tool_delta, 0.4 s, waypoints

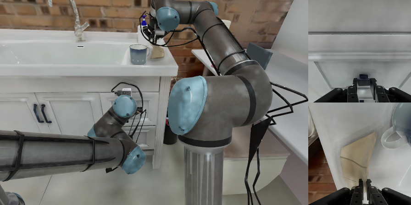R 13 224 884, -6 81 59, -99 0 -11, 9. L -103 523 655, -8 67 74, 99 0 10, 29. Camera 897, 3 58 82, 100 -5 0

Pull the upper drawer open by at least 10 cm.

R524496356492487491491 L500500500500500500482
